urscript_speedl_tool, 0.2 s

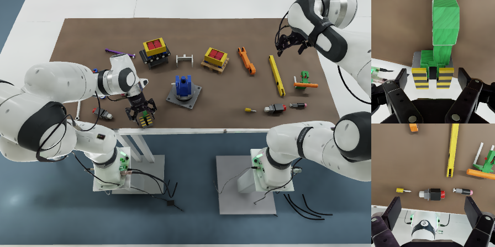R 435 712 659, -1 100 0, 99 1 11, 88. L -215 958 460, 21 87 -45, 91 -2 40, 78. Camera 982, -2 91 42, 100 2 0

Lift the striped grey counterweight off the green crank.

speedl(in_tool([0.000, 0.000, 0.000, 0.00, 0.00, 0.00]), a=5) # right
rq_move(0) # right
speedl(in_tool([-0.001, 0.001, 0.003, 0.00, 0.00, 0.00]), a=5) # left
rq_move(42) # left
